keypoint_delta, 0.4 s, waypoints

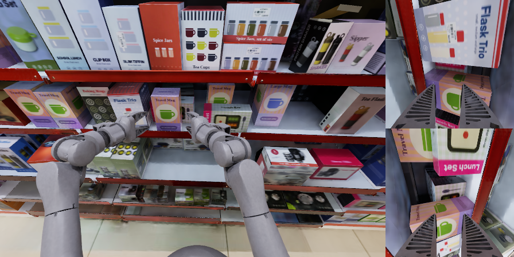R -22 446 561, -39 36 85, 2 93 -38, 59. L -219 448 568, 31 37 87, 5 -92 38, 59. Camera 585, 0 66 75, 100 0 0

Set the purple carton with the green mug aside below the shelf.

R493494503503493503498502499 L501492503496493503500502501
